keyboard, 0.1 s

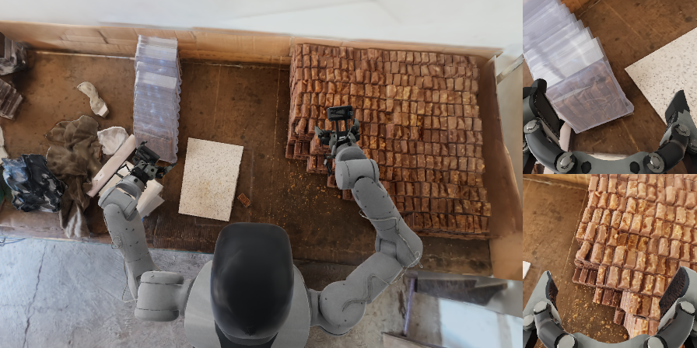R 235 960 397, -7 57 82, 99 -3 11, 121. L -374 1105 350, 37 39 84, 80 33 -51, 121. Camera 1290, 0 97 23, 100 0 0

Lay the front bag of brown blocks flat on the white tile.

L> a5 f2 w2 e2 j3
